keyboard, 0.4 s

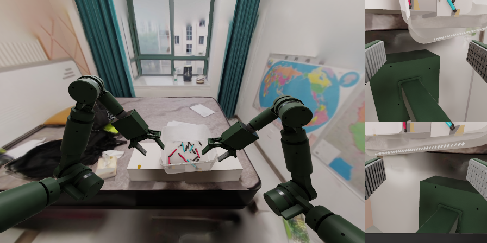R 129 449 389, -53 84 13, 85 53 4, 85. L -126 424 400, 42 90 6, 91 -42 -2, 85. Base. Head 0 34. Camera 773, 0 55 84, 100 0 0

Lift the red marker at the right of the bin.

B 20 -3 0.0
